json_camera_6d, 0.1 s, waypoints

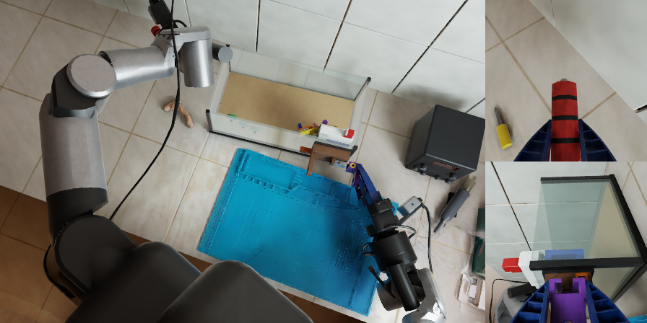R 275 25 990, -30 -92 26, -1 28 96, 32. L -210 -321 1103, -41 -36 84, 82 -54 17, 24. Camera 1055, 0 -27 -96
{"right": {"position": [0.275, 0.025, 0.990], "rotation": [0.954, -0.287, 0.089, -0.007, 0.277, 0.961], "gripper": 0.032}, "left": {"position": [-0.210, -0.321, 1.103], "rotation": [-0.392, -0.760, -0.519, 0.823, -0.542, 0.171], "gripper": 0.024}}

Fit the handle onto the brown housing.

{"right": {"position": [0.275, 0.024, 0.990], "rotation": [0.954, -0.285, 0.089, -0.006, 0.278, 0.961], "gripper": 0.000}, "left": {"position": [-0.195, -0.323, 1.040], "rotation": [-0.402, -0.752, -0.522, 0.824, -0.546, 0.151], "gripper": 0.000}}
